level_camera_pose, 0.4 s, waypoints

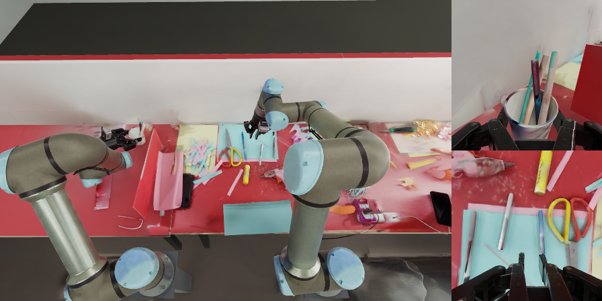R 128 948 678, -16 99 -3, -99 -17 -3, 24. L -461 983 709, 67 40 62, 68 0 -73, 67. Camera 1041, -1 85 53, 100 1 0
R532737420484599497401483497024 L385746427567540562568500427067

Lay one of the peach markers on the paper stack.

R484731439460589522410467469023 L385746427568540562567500426027
